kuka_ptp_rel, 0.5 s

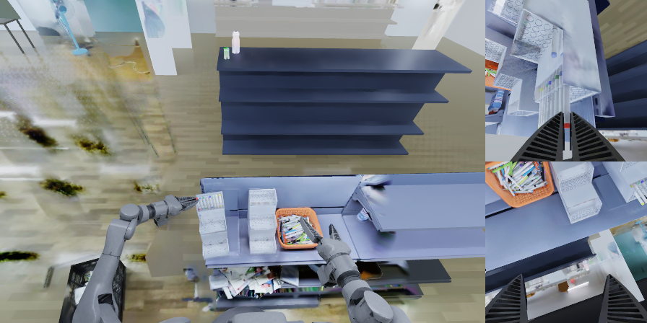R joints -112 -56 125 -166 -3 21 66, 347 -260 547, 93 3 -36, 10 94 32, 119. L joints 32 74 1 -104 125 -43 48, 603 250 355, 56 -67 -49, 77 64 0, 9. Camera -58 57 1309, 70 -5 -71, -5 -100 2

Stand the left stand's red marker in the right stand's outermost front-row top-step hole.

L: PTP_REL {A1 -3.64, A2 0.36, A3 0.62, A4 -0.15, A5 -0.34, A6 -2.92, A7 0.92}
L: GRIP(4.3)
